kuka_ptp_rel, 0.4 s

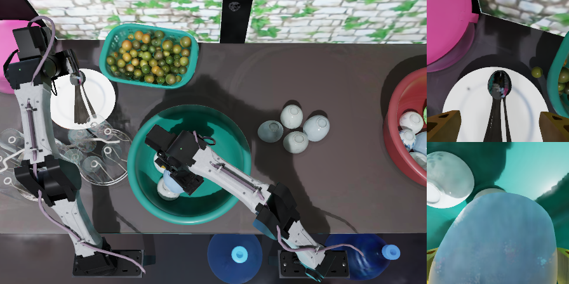R joints 56 132 130 -81 -8 99, 245 96 129, -7 18 -98, -68 -73 -8, 82. L joints 13 131 139 -60 -2 -4, 557 449 230, 59 18 -79, 31 -95 1, 62. Camera 26 -8 1084, 32 0 -95, 0 -100 0

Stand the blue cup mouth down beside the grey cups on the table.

R: PTP_REL {A1 -11.09, A2 -17.30, A3 -17.58, A4 1.09, A5 -0.19, A6 3.04}
R: GRIP(41.0)
L: GRIP(62.4)
